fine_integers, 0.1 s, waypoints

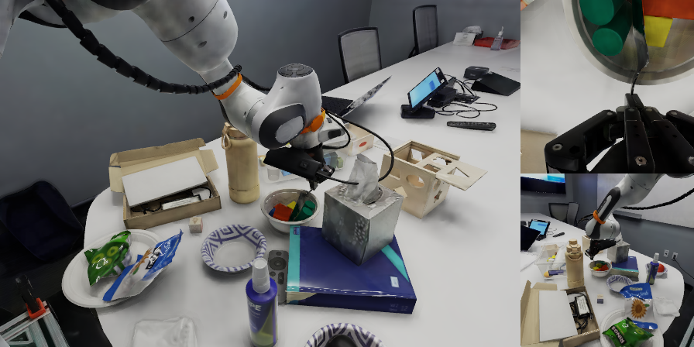R 708 73 77, 29 2 -96, -10 100 -1, 2. Camera 128 -324 552, 58 61 -53, 71 -71 -4
70787,7335,7692,-1435,28431,68,225

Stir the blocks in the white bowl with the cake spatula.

70458,7671,7889,-1592,28528,179,14
